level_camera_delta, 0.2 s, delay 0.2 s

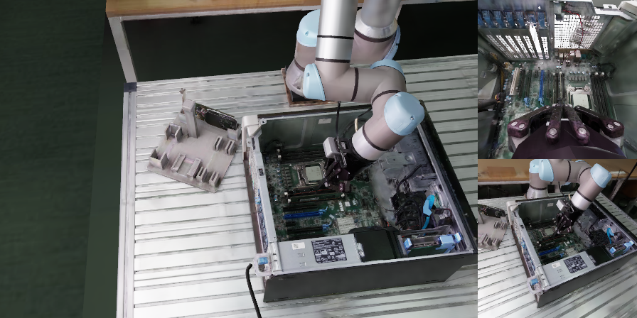R 211 980 576, -40 92 -2, -11 -3 99, 2. Camera 1055, 0 83 55, 100 0 0

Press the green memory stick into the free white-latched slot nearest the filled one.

R491502502500501499498
